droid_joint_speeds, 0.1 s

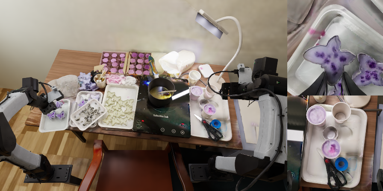R joints -13 77 98 -83 -6 -11, 278 -445 301, 47 -1 -88, -2 -100 0, 98. L joints 12 94 60 -41 11 58, 335 435 61, 29 -13 -95, -72 -68 -13, 19. Camera -119 -38 916, 53 -3 -85, -1 -100 3

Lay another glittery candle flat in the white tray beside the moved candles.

[0.00, 0.00, 0.00, 0.00, 0.00, 0.00, 0.00, 0.01, -0.01, 0.00, 0.00, 0.00, -0.04, 0.93]
